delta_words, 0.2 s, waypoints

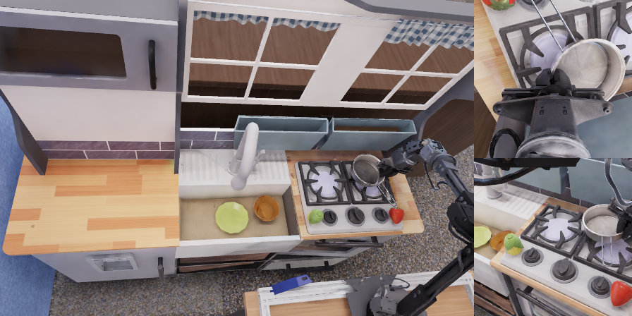R 558 745 410, -14 99 4, -98 -15 13, 6. Camera 814, 16 86 48, 98 -18 0

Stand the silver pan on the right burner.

R right 12 down 8 away 5 tipnear 1 ccw 9 close 6
